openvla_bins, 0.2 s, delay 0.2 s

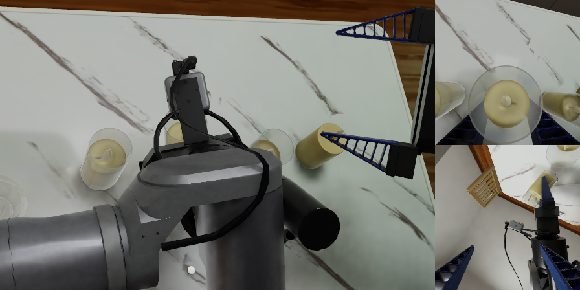R 125 -62 566, -96 -15 25, -12 98 16, 103. L -43 5 704, -23 -26 94, 96 -19 18, 51. Camera 716, 32 -33 -89

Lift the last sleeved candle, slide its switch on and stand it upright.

128 128 128 128 128 128 255 126 131 132 133 119 139 23
